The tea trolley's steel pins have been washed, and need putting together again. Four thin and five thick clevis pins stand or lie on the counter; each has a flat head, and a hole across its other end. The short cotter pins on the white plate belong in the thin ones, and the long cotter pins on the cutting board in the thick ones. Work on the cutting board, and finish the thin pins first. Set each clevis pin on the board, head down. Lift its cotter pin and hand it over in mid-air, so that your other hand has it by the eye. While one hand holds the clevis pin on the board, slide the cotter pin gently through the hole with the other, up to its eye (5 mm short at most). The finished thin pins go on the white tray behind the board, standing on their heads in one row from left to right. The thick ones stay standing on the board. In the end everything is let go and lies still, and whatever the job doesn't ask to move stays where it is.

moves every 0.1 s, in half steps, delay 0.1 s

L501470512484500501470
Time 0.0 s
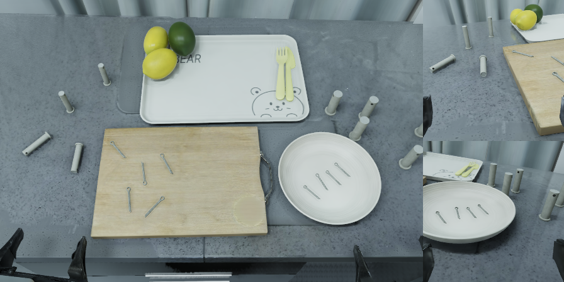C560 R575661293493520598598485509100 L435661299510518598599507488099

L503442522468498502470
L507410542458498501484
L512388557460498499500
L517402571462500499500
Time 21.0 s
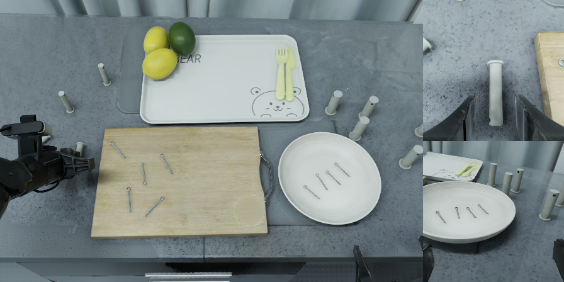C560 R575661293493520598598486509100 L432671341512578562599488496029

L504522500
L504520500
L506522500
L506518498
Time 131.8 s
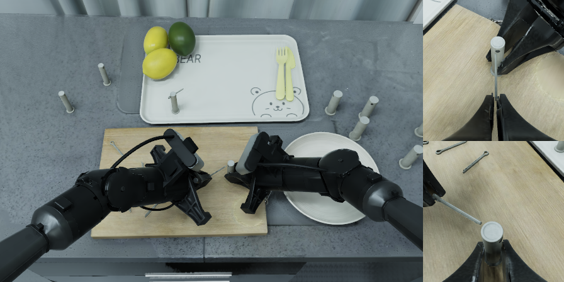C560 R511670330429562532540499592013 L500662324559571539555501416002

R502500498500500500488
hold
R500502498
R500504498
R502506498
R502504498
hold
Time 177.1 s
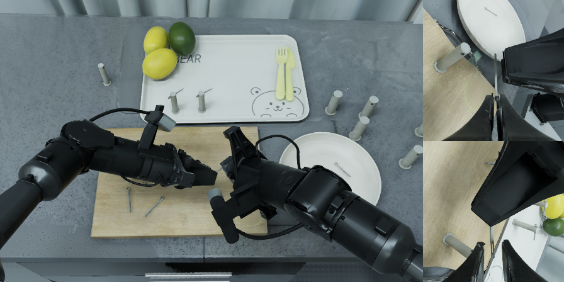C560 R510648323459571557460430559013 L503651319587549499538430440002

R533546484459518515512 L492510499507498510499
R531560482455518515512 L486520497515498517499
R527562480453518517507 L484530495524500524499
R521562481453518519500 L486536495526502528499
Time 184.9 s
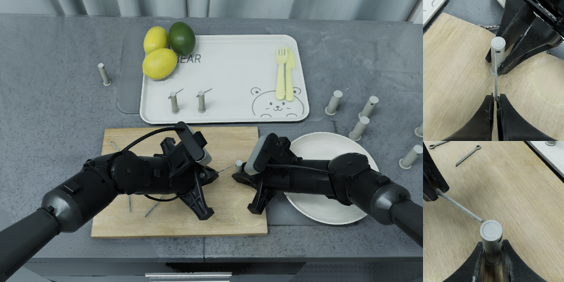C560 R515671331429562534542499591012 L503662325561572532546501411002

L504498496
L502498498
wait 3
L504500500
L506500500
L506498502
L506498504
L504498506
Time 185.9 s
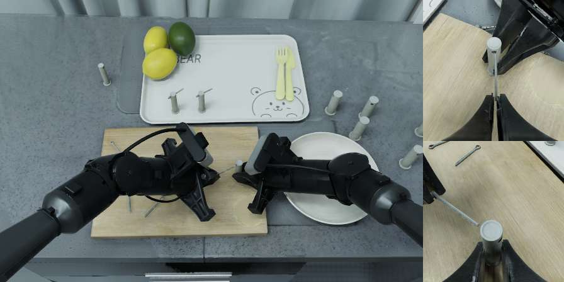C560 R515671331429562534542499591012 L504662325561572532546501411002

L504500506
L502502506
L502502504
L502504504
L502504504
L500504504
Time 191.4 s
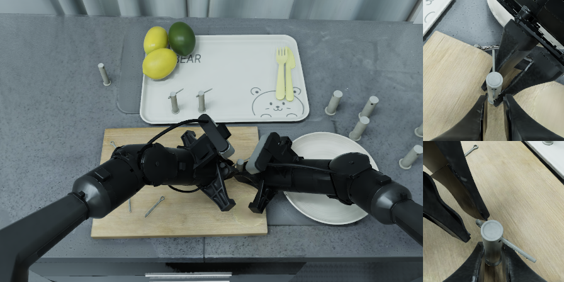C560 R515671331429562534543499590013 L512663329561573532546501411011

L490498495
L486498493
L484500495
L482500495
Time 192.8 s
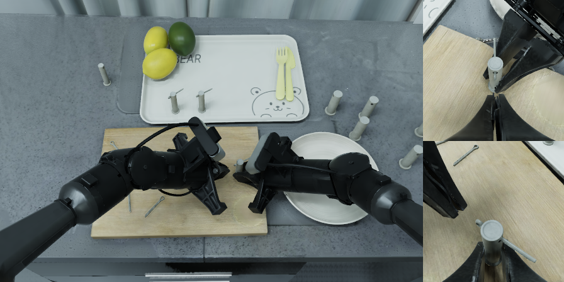C560 R515671331429562534543499590013 L508662327561572532545501411000

hold
hold
hold
L504500504
L508502503
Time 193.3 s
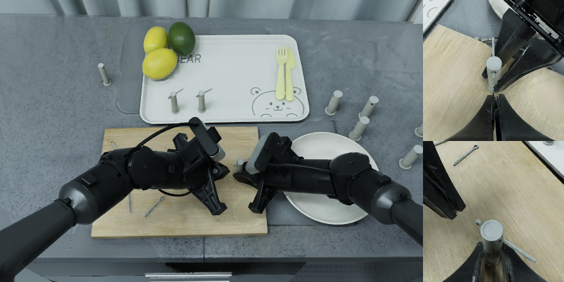C560 R515671331429562534543499590013 L508662327561572532545501411000

L510502505
L512504505
L512504505
L512504503
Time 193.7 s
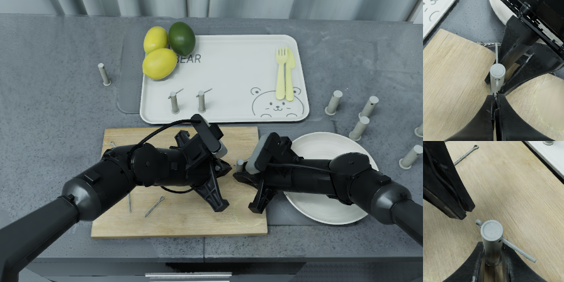C560 R515671331429562534543499590013 L510662329562572532546501411000

L512504503
L514502501
L514502501
L516502503
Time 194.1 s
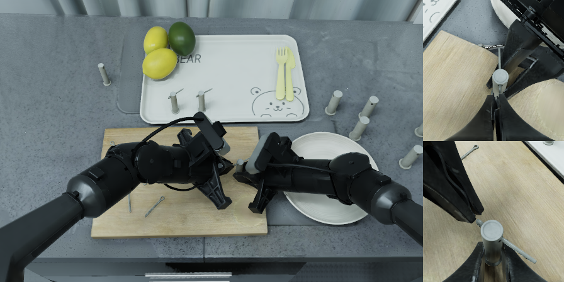C560 R515671331429562534543499590013 L510662330561572532546501411000

L500500500
L500500500
hold
hold
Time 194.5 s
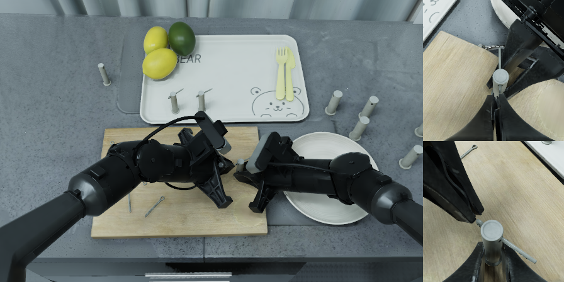C560 R515671331429562535543499590013 L511662330561573532546501411000

hold
hold
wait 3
L481494491
L463486482
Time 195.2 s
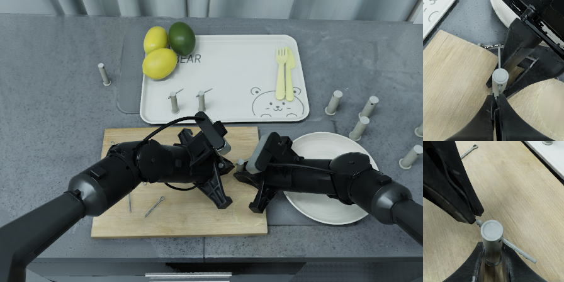C560 R515671331429562535543499590013 L510662329561573532546500411000

R497478520 L449476481500498500500
R497454540 L441472486500496500500
R495440552 L443476488
R497436574500508504490 L437480490498494500500
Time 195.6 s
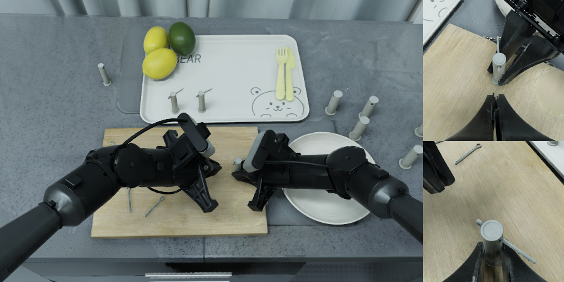C560 R514671332430564531539498592013 L503658327561571534547501412000

R500436592504510506490 L431480493496492500500
R501442602505512508490 L429480495496490498500
R503450606505512508490 L429482493496490498500
R503452610507514508490 L429486491498490498500
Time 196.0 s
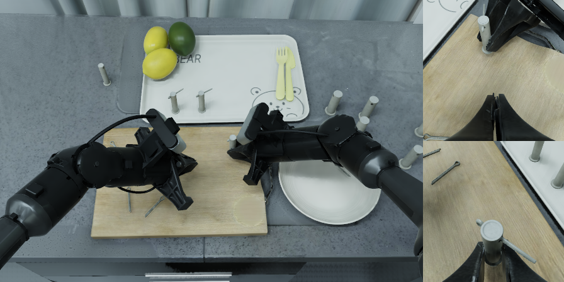C560 R512667343430565529538499592013 L493653327560570538552501415000

R503454608507514508490 L431490489496490498500
R503456610509514509490 L433492486496488498500
R505458610509514509490 L435492484496488496500
R508456590511514509490 L453496485496492496500
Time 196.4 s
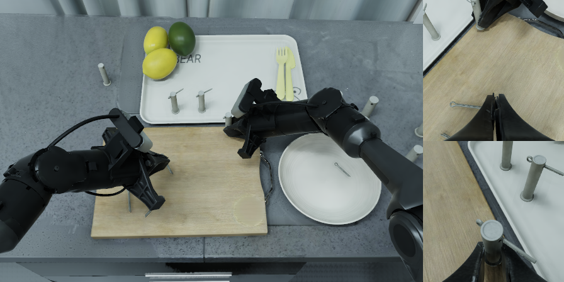C560 R511670357430566529539500592013 L481649326558569544558502419000

R509458582511514509490 L457500485496492496500
R507458576513514509490 L459502485494492496500
R508456566511514509490 L469506488494494496500
R512468557511514509490 L473506488494494496500
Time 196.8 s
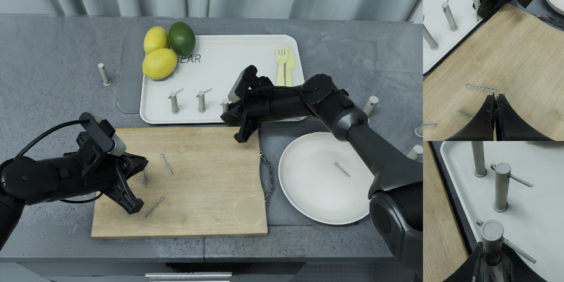C560 R510672367430565529539500592013 L473647325556567548563503422000

R513474551509514509490 L475506486494496496500
R511458545511514509490 L481508487492496497500
R513464539511514509490 L483508487492498497500
R514470535511512507490 L485510489492498497500
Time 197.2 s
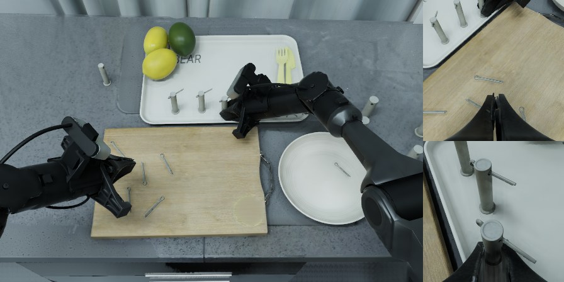C560 R509675370430565530540501592013 L468646323555566551566504425000

R514472533511512507490 L487512491492498497500
R516476531509514507490 L491512491492498497500
R516480531508514505490 L491512491492498497500
R516482529506514506490 L493512490492498497500
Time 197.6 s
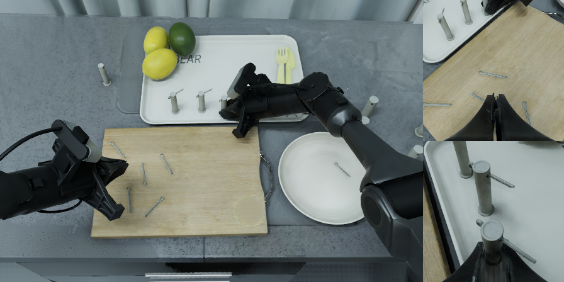C560 R509675370429564530539500592013 L466645322554565553567504426000

R516486527506514506490 L493514490492498497500
R518492527506514506490 L493514492492498497500
R518492527506514504490 L496514494492500495500
R518492527504514504490 L500514496490500495500
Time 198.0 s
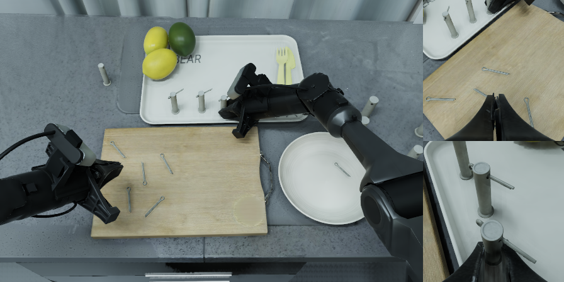C560 R509675371428563530539500592013 L464645321553565555569505428000

R518490525504514502490 L504514496490502497500
R518490525504514502490 L506514496490502497500
R518490525504514502490 L506514498490502497500
R518490527504514504490 L506516498490502497500
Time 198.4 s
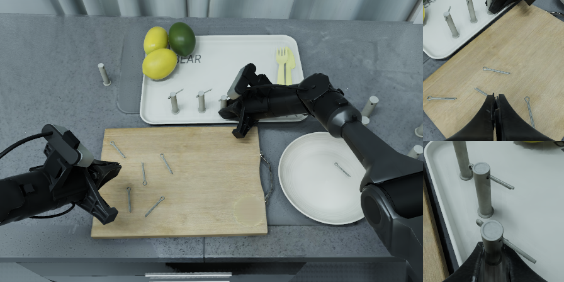C560 R509675371428562530539499592013 L463645321553565555569505427000

R518490527504514502490 L504514498490500497500
R518490525504514502490 L502510500492500497500
R518490525504514502490 L502508502
R518490525504514502490 L500504502
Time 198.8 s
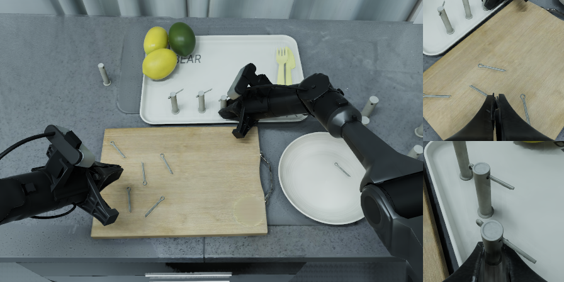C560 R509675371428562530539499592013 L464646321554566552568502427000

R518490525504514502490
R518490527504514502490
R518490525504514502490
R518490525504514502490
R515490521504514502490
R511490515504514502490
R507492512504514502490
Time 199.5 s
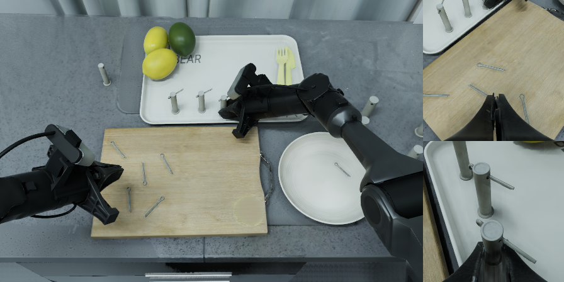C560 R509675371428562531539499592013 L464647321555566552568500427000

R509492511504514502490
R507490508502512502490
R504492506502512502490
R504490506502512502490
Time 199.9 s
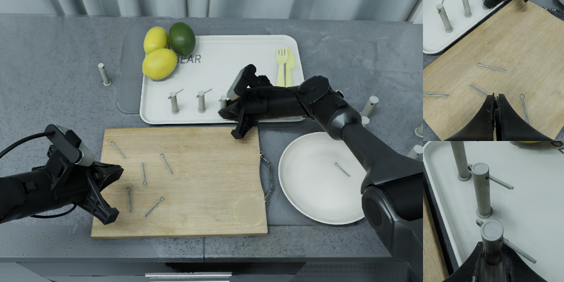C560 R509675371429562533541499591013 L464647321555566552568500427000

R507490508502510502490
R507492508502510502490
R507492508502508502490
R507492508502508502490
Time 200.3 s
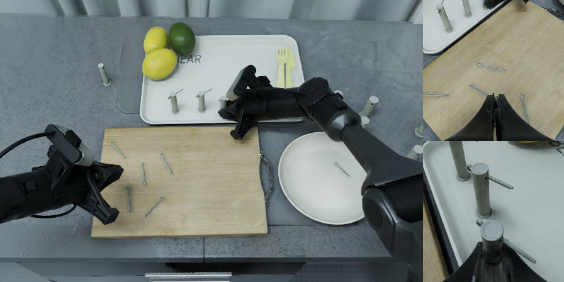C560 R509675371429562534542498591013 L464647321555566552568500427000

R507490508502508502490
R507490508502508502490
R507490508502508502490
R507492508500508502490
R507486508500508502490
R507480508500508502490
R509476511500508502490
R511472513502508502490
R513472517502506502490
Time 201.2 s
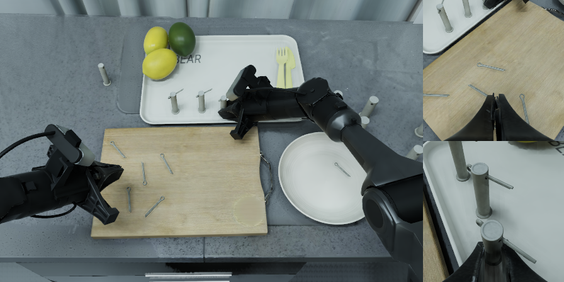C560 R509675371430562534543498590013 L464647321555566552568500427000

R515472521502506504490
R515472521502506504490
R518470525504508504490
R520470529504510504490
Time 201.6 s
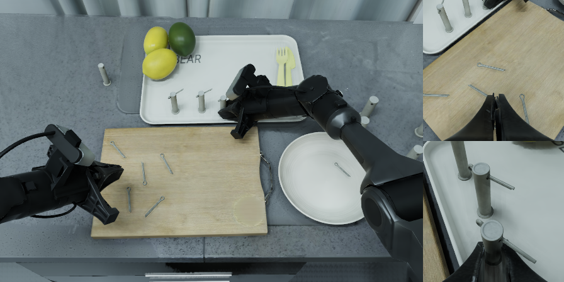C560 R509675371429563532541499591013 L464646321555566552568500427000

R520470529504512504490
R520470529504512504490
R520470529506512504490
R520470529506512504490
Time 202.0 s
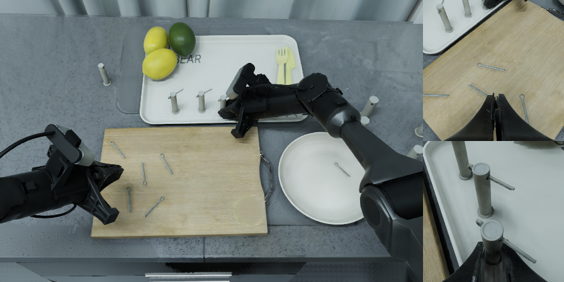C560 R509675371429563531539500592013 L464646321555566552568500427000

R520470529506514506490
R520470529506514506490
R520472525506512504490
R515474521506510504490
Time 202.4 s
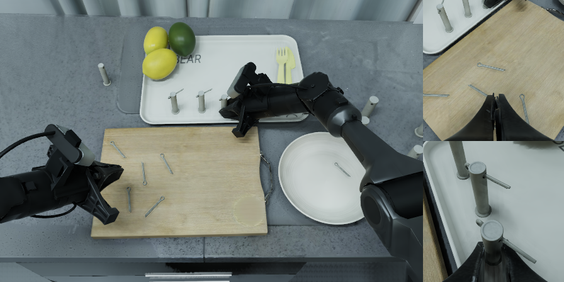C560 R510675371429563531540500591013 L464646321555566552568500427000

R507476514506508504490
R498476506504504504490
R494478500
R492480497
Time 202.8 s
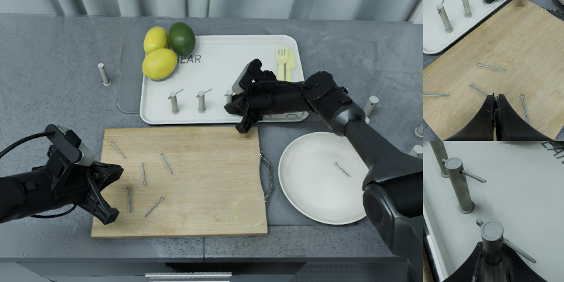C560 R512675374431563535544499590013 L464646321555566552568500427000

R492480497
R494482496
R494488496
R496496498
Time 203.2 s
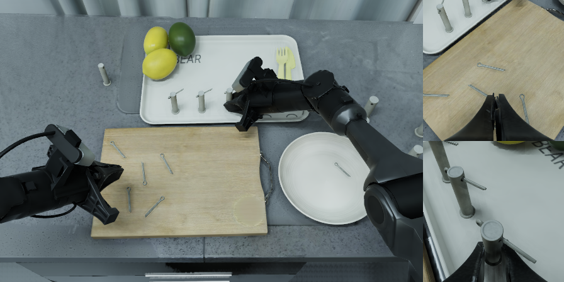C560 R512672374430562536545499589013 L464646321555566552568500427000

R496500498
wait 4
R500504502
R500508502
R500512500
R500516500
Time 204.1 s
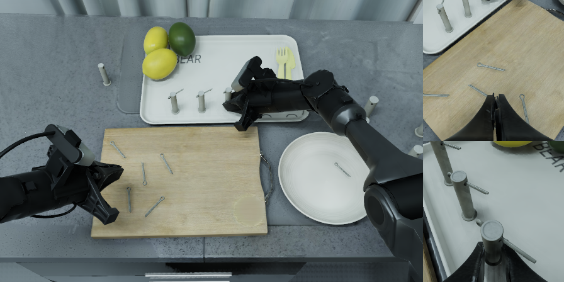C560 R511672374430561536545499589013 L464646321555566552568500427000

R500522500
R502526500
R502526500
R502524498
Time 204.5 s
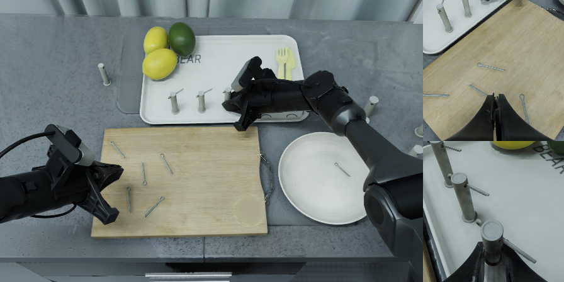C560 R511672374429561536545499589013 L464646321555566552568500427000

R502520498
R502518498
R502518500
R502518500
R502516498
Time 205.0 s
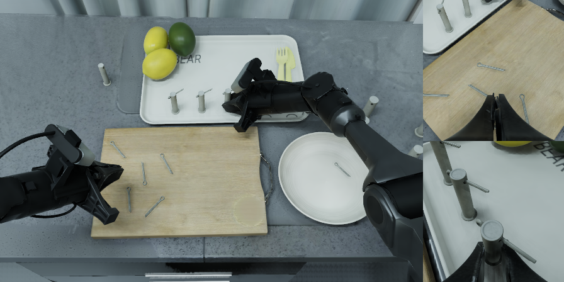C560 R511673374429561536545499589013 L464646321555566552568500427000

R502510498
R502504500
hold
hold
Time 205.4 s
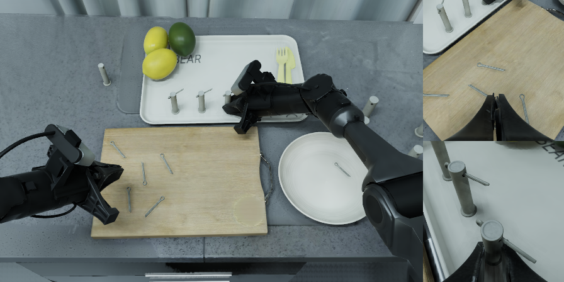C560 R511675374430561536545499590013 L464646321555566552568500427000

R500502500500500500520
R500502500500500500520
R500502500500500500516
hold
hold
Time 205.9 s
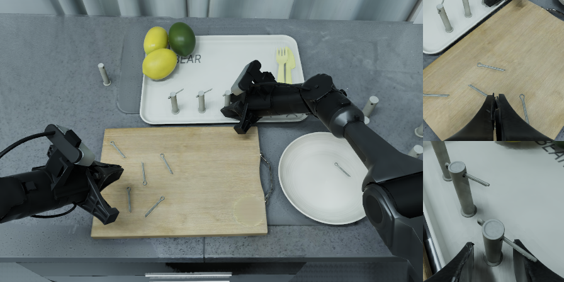C560 R511674374430561536544499590031 L464646321555566552568500427000

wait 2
R515494491 L498484524
R531486484 L495468550500500502500
R541476481 L492458565
R547468483 L489464573498500504530
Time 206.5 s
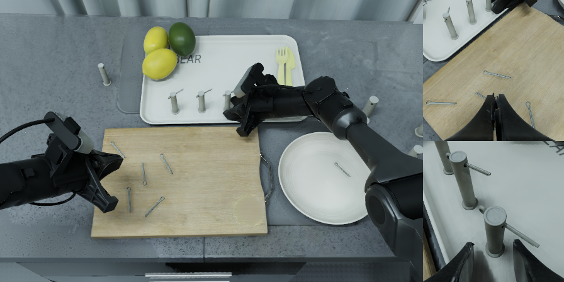C560 R513675373430562536545499589031 L464643326555566552568501427000

R545464477 L485474575496500504530
R542466473 L483478577496500504520
R542458465 L481484577
R543448459498500500500 L479486578498498504500
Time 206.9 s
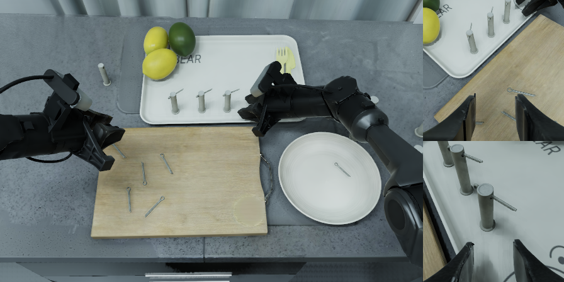C560 R521671370431562538547498588031 L462639340554568550568501426029

R543442455498502500500 L477488578
R542444445496504498500 L475492576500498506500
R544448437494508498500 L473494576
R544454433494508498500 L473496574500500506500
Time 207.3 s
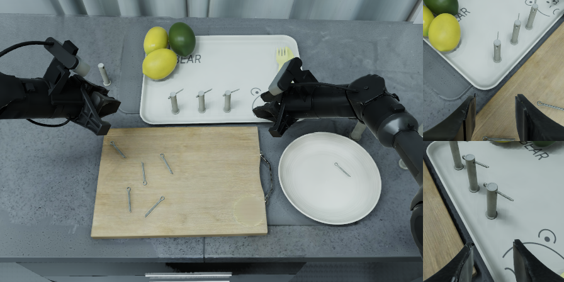C560 R528661364432561540549497587031 L458640354553570549568500427029

R541460429494510498500 L471498572
R541466427492512497500 L468500568502500506500
R541472425492512497500 L468500566
R541478423492514497500 L466504562502500506500
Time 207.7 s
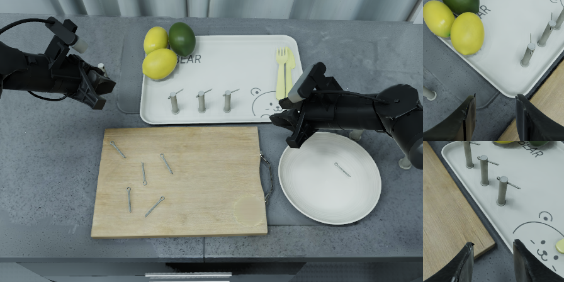C560 R534652353435562544554496584031 L453644368551572547568499426029

R541486421492514497500 L466504560502500506500
R537494425490514499500 L467502554504500506500
R537502427490514499500 L465504550504498506500
R535508430490514497500 L467502546506498506500
